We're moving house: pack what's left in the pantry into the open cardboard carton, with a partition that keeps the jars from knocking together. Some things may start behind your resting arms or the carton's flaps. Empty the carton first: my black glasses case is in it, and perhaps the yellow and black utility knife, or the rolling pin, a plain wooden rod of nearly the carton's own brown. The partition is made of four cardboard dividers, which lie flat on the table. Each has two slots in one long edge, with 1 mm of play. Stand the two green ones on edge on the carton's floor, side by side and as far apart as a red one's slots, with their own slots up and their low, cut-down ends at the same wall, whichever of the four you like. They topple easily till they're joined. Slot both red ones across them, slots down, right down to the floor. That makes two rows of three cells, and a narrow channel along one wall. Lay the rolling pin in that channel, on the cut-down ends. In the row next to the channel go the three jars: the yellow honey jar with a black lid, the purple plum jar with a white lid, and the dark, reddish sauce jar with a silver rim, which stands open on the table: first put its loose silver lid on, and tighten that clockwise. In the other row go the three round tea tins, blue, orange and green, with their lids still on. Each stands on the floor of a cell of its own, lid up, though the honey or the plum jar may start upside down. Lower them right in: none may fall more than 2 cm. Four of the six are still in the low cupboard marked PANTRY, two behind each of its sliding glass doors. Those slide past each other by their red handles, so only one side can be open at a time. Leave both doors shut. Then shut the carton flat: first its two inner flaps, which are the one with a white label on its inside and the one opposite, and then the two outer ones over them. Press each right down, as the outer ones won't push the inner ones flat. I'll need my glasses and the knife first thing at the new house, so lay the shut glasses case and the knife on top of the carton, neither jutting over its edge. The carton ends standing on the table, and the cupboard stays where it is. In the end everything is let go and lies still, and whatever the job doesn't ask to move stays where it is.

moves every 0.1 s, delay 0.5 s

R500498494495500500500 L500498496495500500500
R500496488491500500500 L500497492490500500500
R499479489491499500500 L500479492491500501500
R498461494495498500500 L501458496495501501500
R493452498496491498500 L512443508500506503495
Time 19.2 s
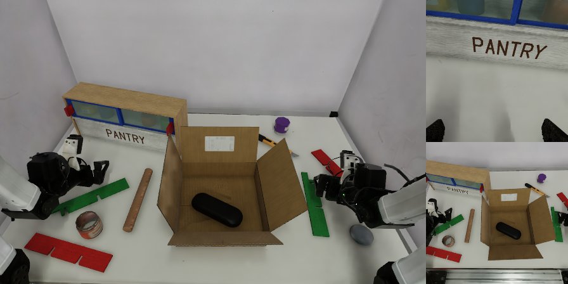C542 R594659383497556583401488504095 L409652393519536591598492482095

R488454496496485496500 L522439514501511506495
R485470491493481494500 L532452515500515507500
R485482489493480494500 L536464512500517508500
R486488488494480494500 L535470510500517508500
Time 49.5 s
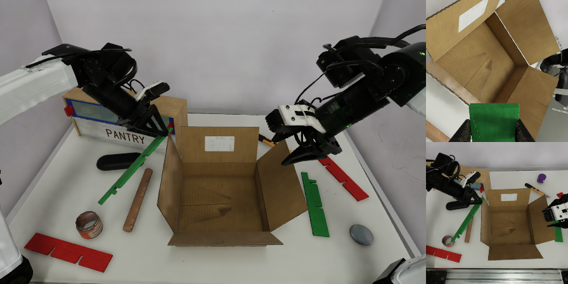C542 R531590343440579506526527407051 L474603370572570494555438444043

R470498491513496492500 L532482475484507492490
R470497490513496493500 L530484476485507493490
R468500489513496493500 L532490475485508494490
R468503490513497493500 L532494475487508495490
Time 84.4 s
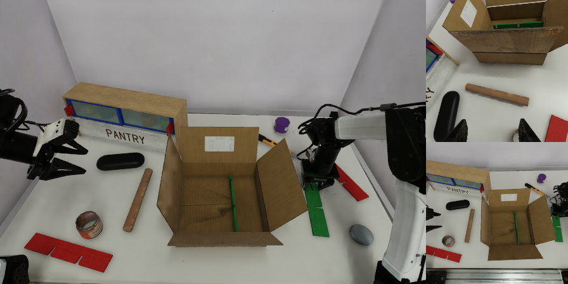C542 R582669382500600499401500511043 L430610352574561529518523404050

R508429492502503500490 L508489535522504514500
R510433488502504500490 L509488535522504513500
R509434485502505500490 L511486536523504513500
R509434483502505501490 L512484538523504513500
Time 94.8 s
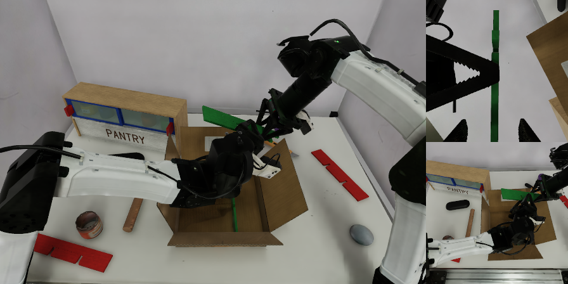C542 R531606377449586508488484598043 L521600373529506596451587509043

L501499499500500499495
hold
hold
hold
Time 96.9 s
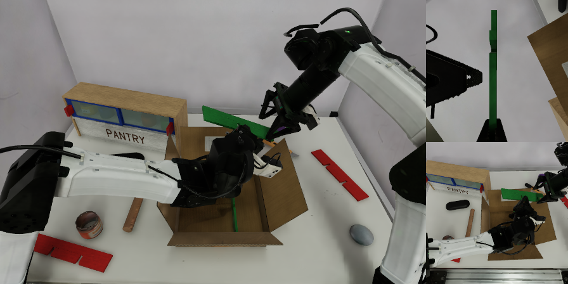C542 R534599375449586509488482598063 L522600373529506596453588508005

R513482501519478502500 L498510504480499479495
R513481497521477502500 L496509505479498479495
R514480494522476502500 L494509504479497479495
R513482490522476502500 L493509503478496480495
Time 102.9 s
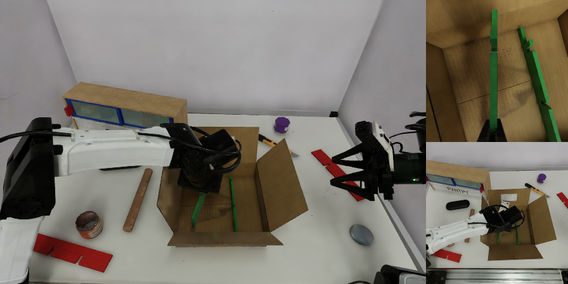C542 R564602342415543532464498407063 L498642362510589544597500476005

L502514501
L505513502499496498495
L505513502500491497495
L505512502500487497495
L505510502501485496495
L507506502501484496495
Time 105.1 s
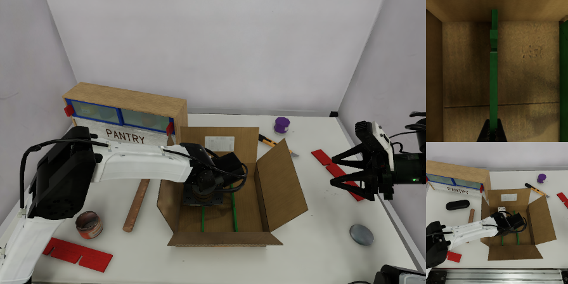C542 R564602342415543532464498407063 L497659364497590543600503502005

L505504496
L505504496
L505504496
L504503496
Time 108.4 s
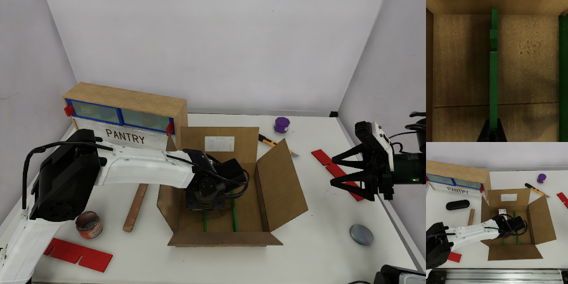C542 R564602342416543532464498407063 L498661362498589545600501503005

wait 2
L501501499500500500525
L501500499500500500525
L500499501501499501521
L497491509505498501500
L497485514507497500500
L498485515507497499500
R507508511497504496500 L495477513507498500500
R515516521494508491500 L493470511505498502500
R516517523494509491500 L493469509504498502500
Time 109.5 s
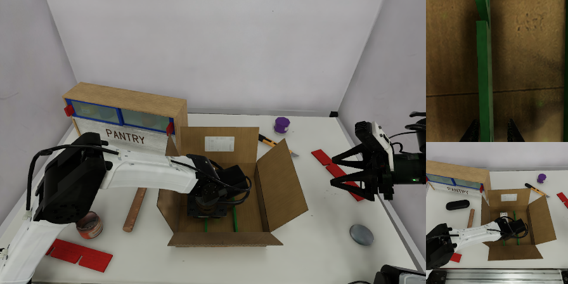C542 R564602342416543532464498407063 L500665358499592538600501501029

R521522530492511489500 L494462507503499501500
R524524532492512488500 L493460506
R524522532493512488500 L493459504
R526524533493513488500 L497452506502500497500
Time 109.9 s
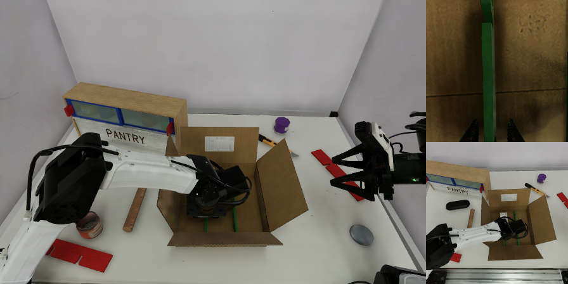C542 R565603343417546532463497407063 L498664358496592540600504501029

R528525534493514488500 L500447506502501496500
R527523532493513489500 L501449506502502495500
R530524533493514488500 L503447507501506492500
R531525533493514488500 L504446508499509490500
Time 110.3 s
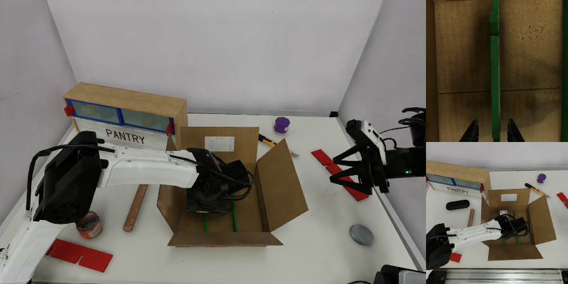C542 R570610350424556533455491411063 L498659359494592540600506502029

R530523530494514488500 L506448508498511488500
R531524530494514488500 L505444510498514486500
R532524529495515488500 L501443510498517486500
R532524529495515488500 L500443510498519485500
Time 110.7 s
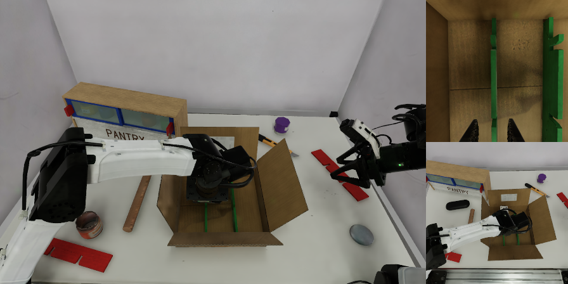C542 R577617358434566535445488418063 L499649360496591541600503502029

R534525528495515488500 L495442511499520485500
R535525528495515488500 L491443511501522485500
R535524527496515488500 L488444510502523486500
R536524526496515488500 L483449508503524487500
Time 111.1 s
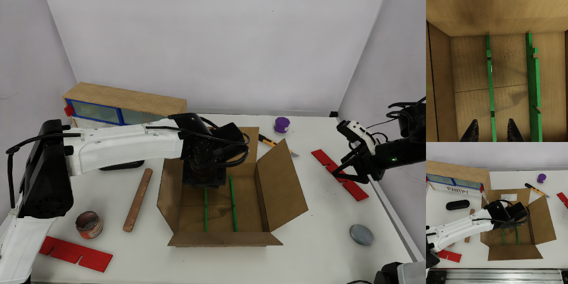C542 R585626366446577535433486427063 L499636363508592539600494494029

R536524525496515488500 L478456506503525488500
R536522524497515489500 L476465504503525490500
R535521522498515489500 L473469501503526491500
R535520520499514490500 L471471498505527491500
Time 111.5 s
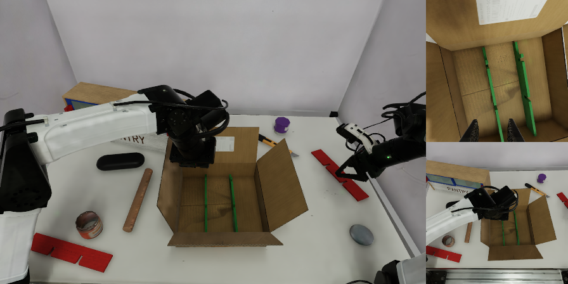C542 R592633372457584534425487435063 L495623367521591536597485482029

R533518519499513491500 L471474495505527491500
R533518518500512491500 L468478491505527491500
R532518517500512492500 L467480489506527491500
R530517516501511492500 L466485486505527492500
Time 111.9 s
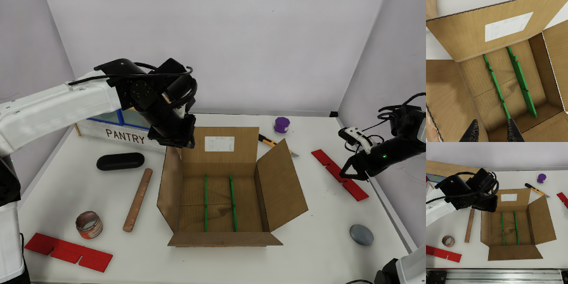C542 R601642377470590531416490447063 L484610372535588532591477465029

R526518514502510493500 L466487482506527492500
R522519514503508494500 L466489479507527491500
R519519512503507495500 L468491476507526490500
R512525505501505497500 L469491473508526489500
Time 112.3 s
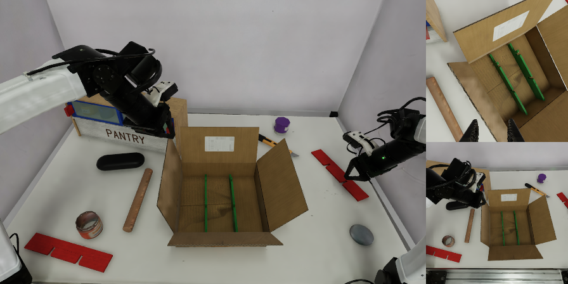C542 R608648380478593530411493455063 L473605372543586528583474451029

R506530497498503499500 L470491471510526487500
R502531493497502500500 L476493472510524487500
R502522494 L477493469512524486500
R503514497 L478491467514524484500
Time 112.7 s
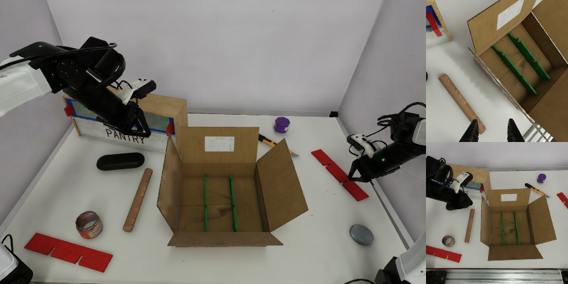C542 R614653383484594532408497462063 L459603370551583523572473437029

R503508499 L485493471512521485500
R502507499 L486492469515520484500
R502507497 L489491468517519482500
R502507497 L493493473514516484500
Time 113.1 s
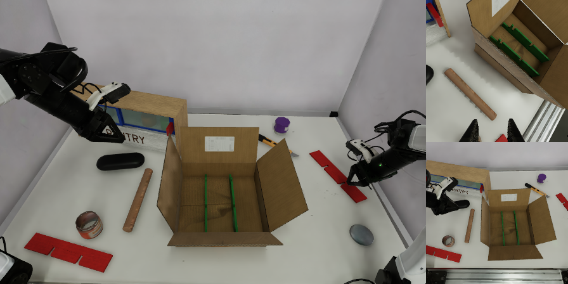C542 R616660383485594530407496463063 L446602363560577519558473423029

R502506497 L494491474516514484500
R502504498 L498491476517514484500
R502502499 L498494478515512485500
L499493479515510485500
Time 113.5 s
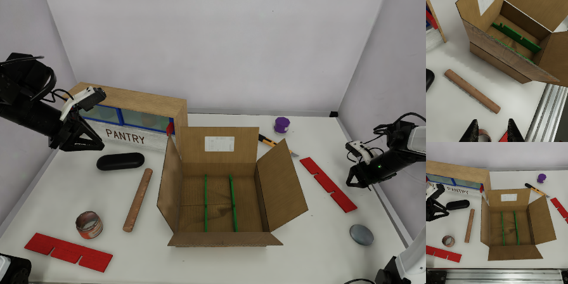C542 R616660384485594531407497464063 L437602356569569519546478414029

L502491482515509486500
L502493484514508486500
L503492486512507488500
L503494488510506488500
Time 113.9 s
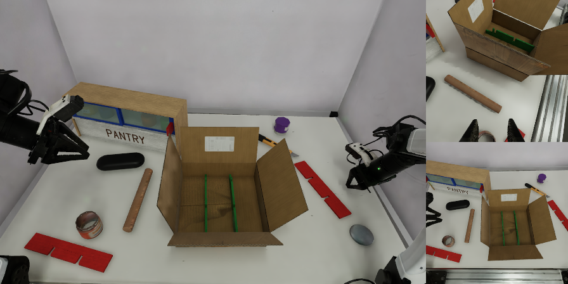C542 R616662383486594531407498464063 L432602350576561523539485409029

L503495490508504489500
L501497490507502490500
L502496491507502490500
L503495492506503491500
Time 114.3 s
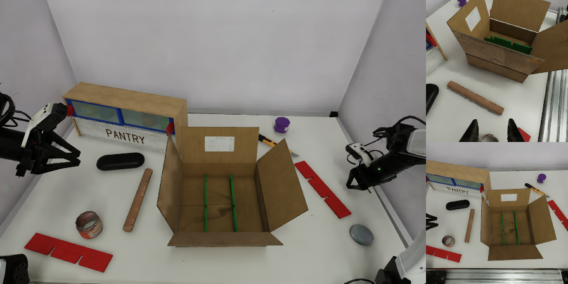C542 R617662383486594531406498465063 L430602347580554527536493407029

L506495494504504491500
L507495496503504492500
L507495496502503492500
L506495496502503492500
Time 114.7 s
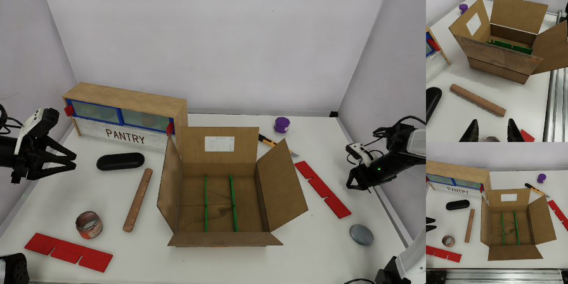C542 R617662383486594531406498465063 L428602345581550530536498407029

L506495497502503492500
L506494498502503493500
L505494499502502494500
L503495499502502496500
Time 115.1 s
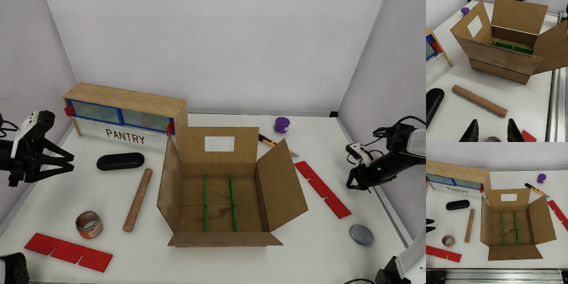C542 R617662383486594531406498465063 L428602344582549531536500407029

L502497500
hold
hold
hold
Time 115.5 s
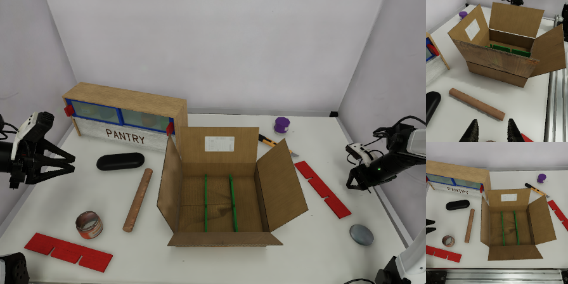C542 R617662383486594531406498465063 L429602343584545530534498406029

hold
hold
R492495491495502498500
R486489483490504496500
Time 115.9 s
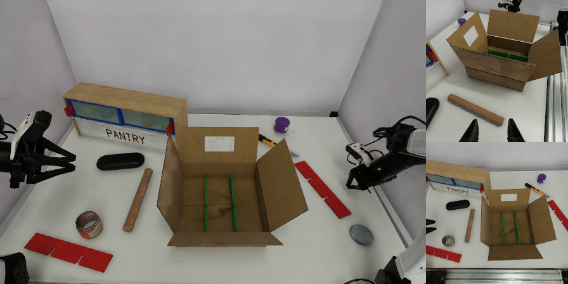C542 R617662383486594531406498465063 L429601343586542529533499406029

R478485474486504495500
R472479471486503494500
R471478467486502493500
R474480464486502493500
R483485472489502494500
R485489472489501494500
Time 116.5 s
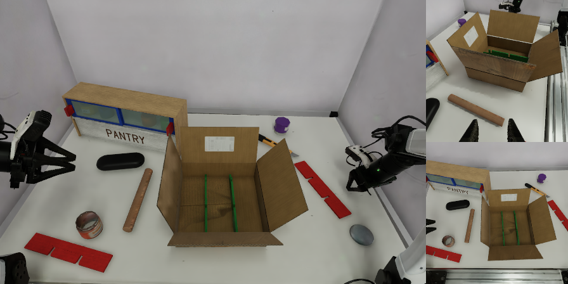C542 R614663378488597523406496467063 L429601343586542529533499406029

R487491474490500494500
R488491478493499494500
R489497483496498495500
R491503487498499495500
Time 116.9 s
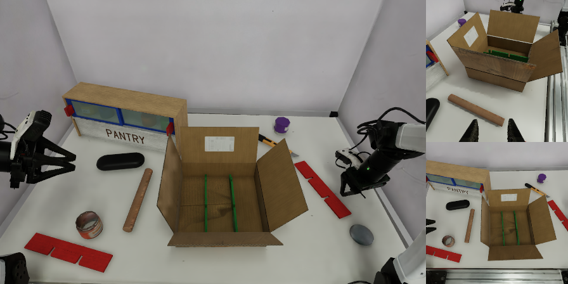C542 R606658371493599511406497467063 L429601343586542529533499406029

R493506490498499496500
R495506495499499497500
R497505500
R498507500
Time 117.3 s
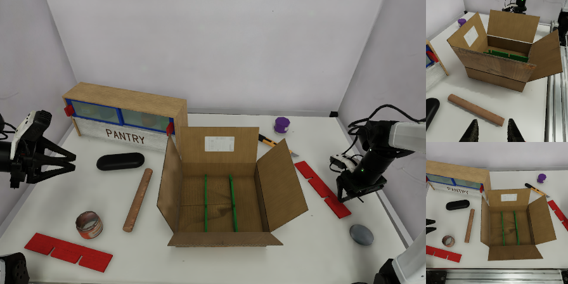C542 R602657365496600502406497467063 L429601343586542529533499406029

R498509500
R498509500501498499500
R498508502
R498506502
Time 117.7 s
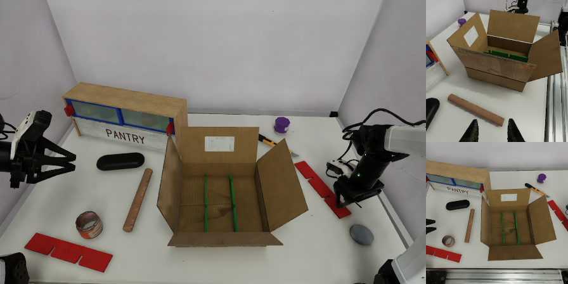C542 R600659361498600499406498466063 L429601343586542529533499406029

R498505502
R498503502
R498502502
R498502501
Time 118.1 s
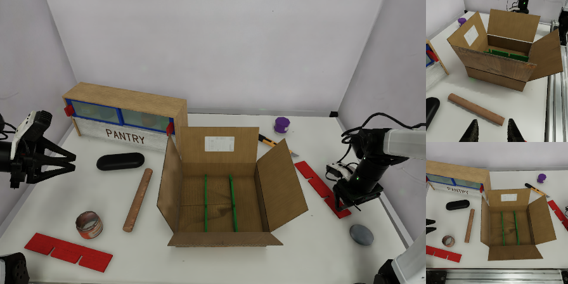C542 R600661360498600499406498467063 L429601343586542529533499406029

R498502501
R498502500
R499502500
hold
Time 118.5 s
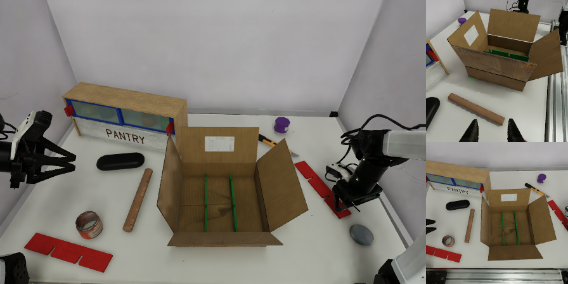C542 R600662361498600499406498467063 L429601343586542529533499406029

hold
hold
hold
hold
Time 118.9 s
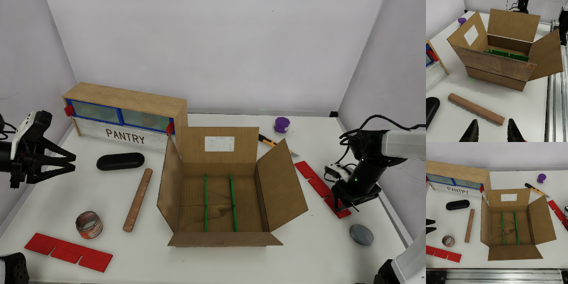C542 R599662361499600499406498465063 L429601343586542529533499406029

R499505502
R498509504501499499500
R498509505
R499509502
R500507501501500500500
R500508499500500500500
R500506499
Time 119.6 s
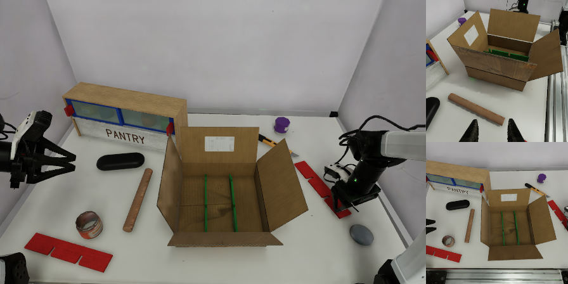C542 R600663361499600499406499465063 L429601343586542529533499406029

R500506501
R500505501
R500505501
R500505501
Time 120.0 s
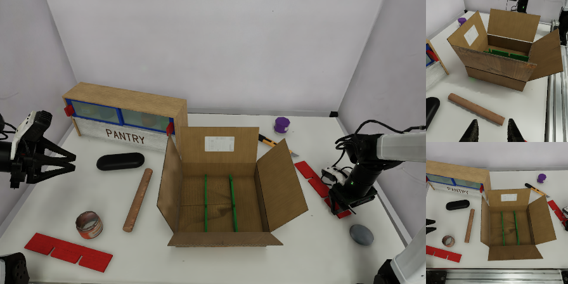C542 R599666361500600499407500464063 L429601343586542529533499406029

R500503501
R500502501
R500502501
R500502501
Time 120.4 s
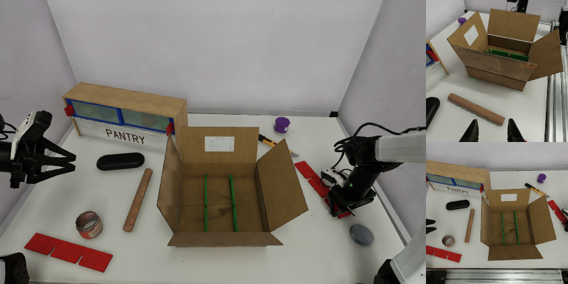C542 R599668361500600499407499464063 L429601343586542529533499406029

R500502501
R500502501
R500502501
R500502501
R500502501
R500502501
R500502501
R500502501
R500502501
R500502501500500501469
R500502501500500501469
R500502501500500500480
R500502500499500500490
R501502500499500500490
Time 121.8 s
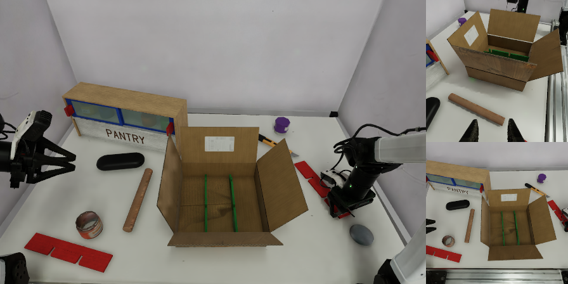C542 R599669361500600499407500464063 L429601343586542530533499406029

R500501500499500500490
hold
hold
hold
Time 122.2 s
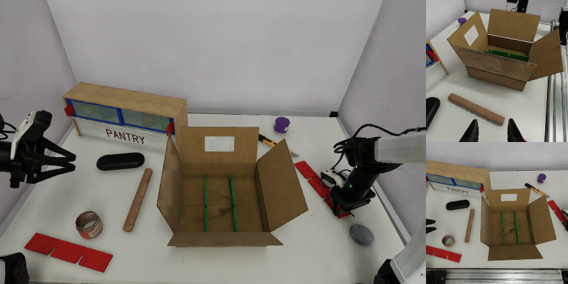C542 R599669361500600499407500464043 L429601343586542530533499406029

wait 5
R500488494497500500490
R501474488494501500490
R502461495497500497490
R503448503501500495490
R503452506504499494490
R503452514509498491490
R503454519512498488490
R502460518511499489490
R500454524515499488490
R500450526517499487490
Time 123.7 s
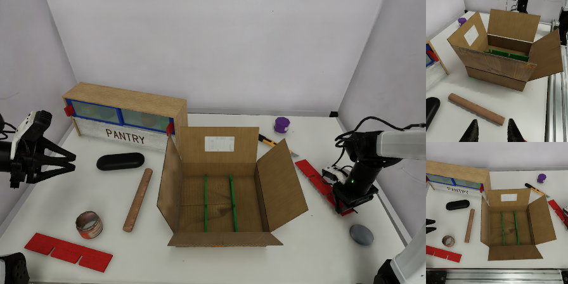C542 R599662361502600498407501463043 L429601343586542530533499406029

R499453524516500488490
R497449525518500488490
R496446525519500488490
R496450522518500489490
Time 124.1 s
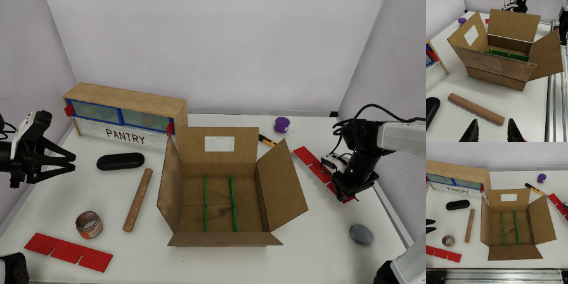C542 R599654366511599506410512459043 L429601343586542530533499406029

R493444523521500490490
R491442522522500490490
R491444521521500491490
R487440520523499491490
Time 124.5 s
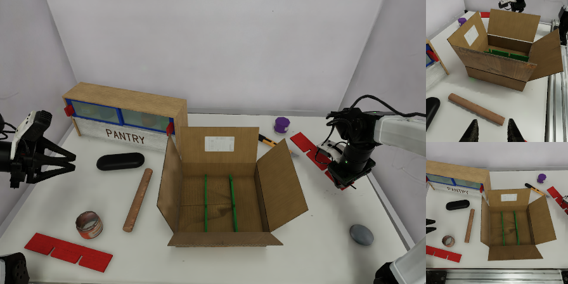C542 R596645373522595520415529456043 L429601343586542530533499406029

R485439517523498491490
R485441514522498492490
R480440511521496492490
R477441507520494491490
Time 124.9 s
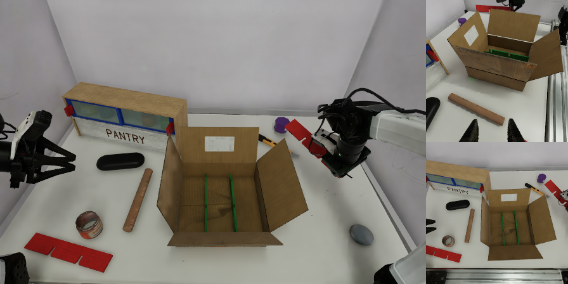C542 R592636378529590534421542456043 L429601343586542530533499406029

R478446504518494492490
R475449498516491491490
R474451494514490490490
R479455494513491491490
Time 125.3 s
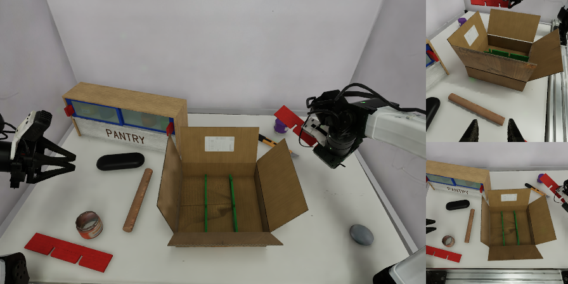C542 R586628380533583546428553456043 L429601343586542530533499406029

R477458490511489490490 L506492506493502500521
R478461486510488489490 L512485513487504501521
R484463488509491491490 L512485513487504501514
R484465486508490491490 L517488515485505502500
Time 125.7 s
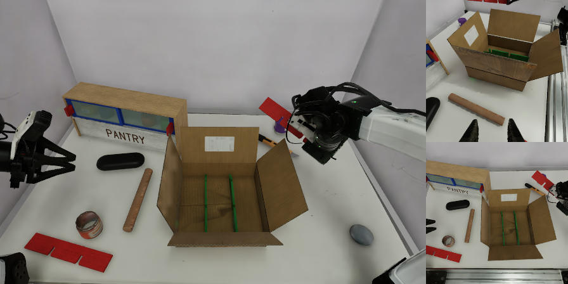C542 R576620380533575557438563454043 L429601343586542530533499406029

R487466487508491491490 L521491515483505503500
R486467485508490490490 L525484517485506504500
R484468483507489490490 L530486519485507504500
R486469483507490490490 L532491518484506505500
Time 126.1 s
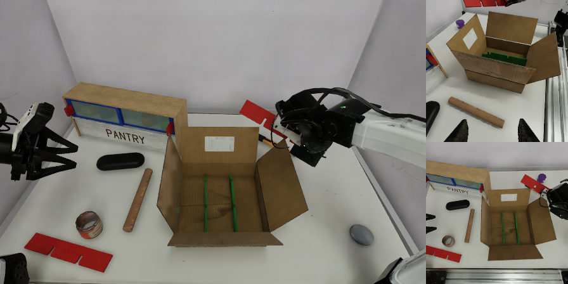C542 R565616377530569566452571448043 L431597346587543525529497404049

R488470483507490490490 L534494515484507506500
R488471482507490490490 L537497513485506507500
R488472482507489490490 L538500511486506507500
R489473482507489490490 L538502509487505507500
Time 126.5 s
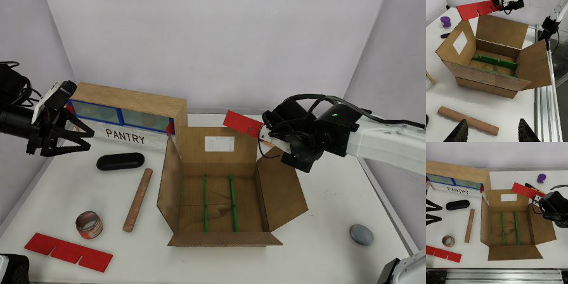C542 R556614372527565572468576443043 L440591353588547510520484403049

R490474482507490490490 L540504506488505508500
R491475481507490490490 L540506505488505508500
R493476481507490490490 L540508502489505508500
R494477483507491491490 L540510499490504508500
